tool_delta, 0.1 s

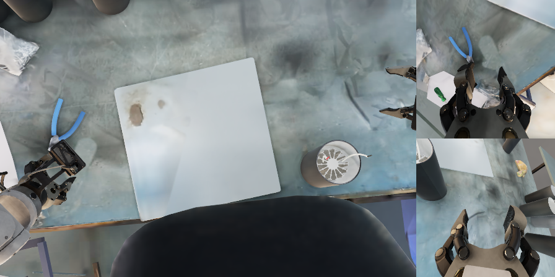R 369 863 236, -84 48 25, 2 -44 90, 82. L -323 938 74, 15 86 49, 62 30 -72, 48. Camera 1015, 0 99 15, 100 0 0

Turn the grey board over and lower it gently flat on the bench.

R494522522506500485493 L495513493503508514496
